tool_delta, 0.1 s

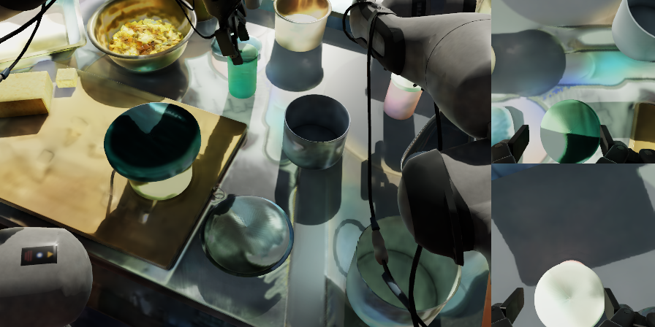R 351 717 773, 16 97 16, 72 -1 -69, 89. L -2 703 840, 30 95 -6, -18 -1 -98, 80. Camera 811, 1 80 60, 100 -1 0

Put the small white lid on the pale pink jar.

R500497497501500500501 L500500500500500500501
